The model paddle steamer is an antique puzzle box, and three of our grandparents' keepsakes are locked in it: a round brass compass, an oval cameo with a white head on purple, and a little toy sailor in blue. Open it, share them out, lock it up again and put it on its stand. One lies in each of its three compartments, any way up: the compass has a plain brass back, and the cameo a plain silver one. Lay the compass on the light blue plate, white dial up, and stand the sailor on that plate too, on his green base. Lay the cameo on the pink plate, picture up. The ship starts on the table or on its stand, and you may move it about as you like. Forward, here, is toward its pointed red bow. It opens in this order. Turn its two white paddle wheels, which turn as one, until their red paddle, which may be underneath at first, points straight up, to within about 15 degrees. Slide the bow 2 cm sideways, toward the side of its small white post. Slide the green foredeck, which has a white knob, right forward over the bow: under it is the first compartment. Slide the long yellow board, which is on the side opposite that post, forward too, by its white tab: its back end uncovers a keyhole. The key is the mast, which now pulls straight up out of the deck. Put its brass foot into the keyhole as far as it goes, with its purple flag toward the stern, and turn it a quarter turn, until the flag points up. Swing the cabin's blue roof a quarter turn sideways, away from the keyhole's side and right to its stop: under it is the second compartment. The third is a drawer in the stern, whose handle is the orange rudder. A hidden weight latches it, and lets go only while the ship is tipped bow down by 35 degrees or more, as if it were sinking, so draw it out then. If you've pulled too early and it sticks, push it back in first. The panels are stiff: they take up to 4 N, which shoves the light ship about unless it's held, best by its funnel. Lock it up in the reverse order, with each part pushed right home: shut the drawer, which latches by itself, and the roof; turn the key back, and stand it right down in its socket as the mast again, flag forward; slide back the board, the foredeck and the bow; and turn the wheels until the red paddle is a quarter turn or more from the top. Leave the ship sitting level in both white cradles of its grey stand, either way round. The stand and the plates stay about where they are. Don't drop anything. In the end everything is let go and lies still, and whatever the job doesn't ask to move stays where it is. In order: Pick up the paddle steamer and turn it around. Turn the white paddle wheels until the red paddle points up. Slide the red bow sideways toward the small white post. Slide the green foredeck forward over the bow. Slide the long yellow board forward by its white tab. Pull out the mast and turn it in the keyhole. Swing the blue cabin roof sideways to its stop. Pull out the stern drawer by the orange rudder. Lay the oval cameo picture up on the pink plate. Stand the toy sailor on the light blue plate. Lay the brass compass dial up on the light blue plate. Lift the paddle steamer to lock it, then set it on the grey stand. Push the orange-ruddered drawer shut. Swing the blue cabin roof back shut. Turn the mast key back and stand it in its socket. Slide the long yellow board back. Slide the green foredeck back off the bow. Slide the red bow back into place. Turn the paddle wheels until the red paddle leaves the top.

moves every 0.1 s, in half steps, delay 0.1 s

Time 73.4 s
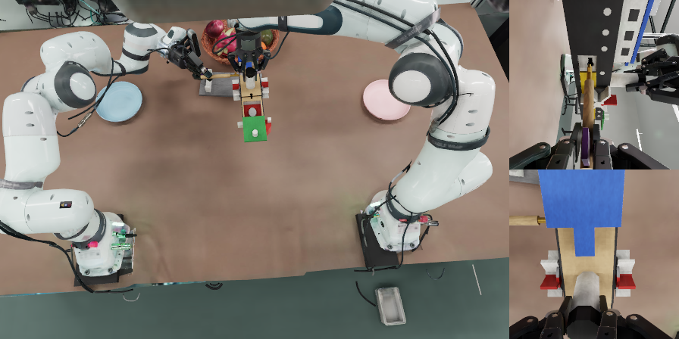C570 R496710406502595469600501509030e591631358 L458728424577499436502400505013e364675371

L502498502
L504498502
L504498502
L504498502
L506498502
L508498503
L514500503
L518500503
L522502504
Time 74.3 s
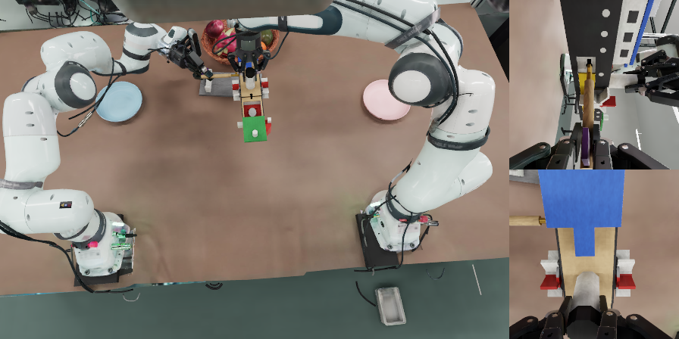C570 R496710406502595469600501509030e591631358 L460728424577499436503400505013e365675372

L526502506
L527504508
R498500502 L525502508
R498500504 L525502508
R498500504 L523502508
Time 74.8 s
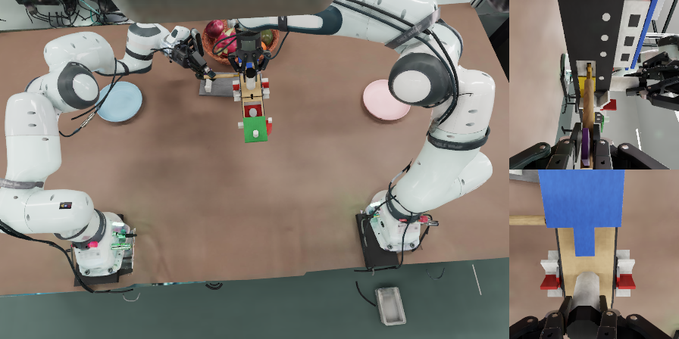C570 R496710406503595468600500510030e591631358 L462728423576499436503400505013e366676372

R498500504 L517502507
L513502507
L509502507
L509502507
L508502507
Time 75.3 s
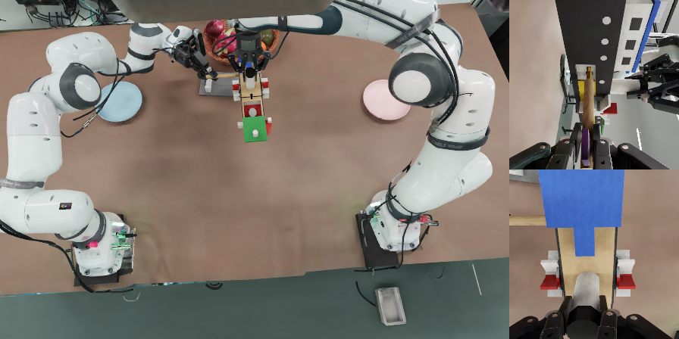C570 R496710406502595469600501509030e591631358 L463728424577500436503400505013e367677372

L508502505
L506502504
L504500504
L502500504
hold
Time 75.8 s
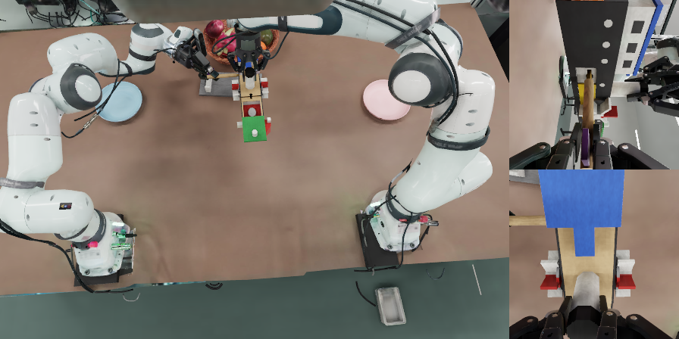C570 R495710406502595469600501509030e591632358 L464728424577498436502400506013e367677372

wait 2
L504500502
L508500503
L512500503
L514500501500502502490
L512500501
L510500501
